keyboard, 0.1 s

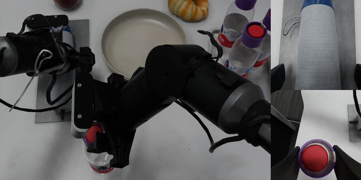R -66 517 180, -54 84 -8, -7 6 100, 40. L -165 652 400, -5 89 45, 100 1 9, 87. Camera 688, 0 89 45, 100 0 0

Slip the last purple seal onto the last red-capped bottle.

R> z40
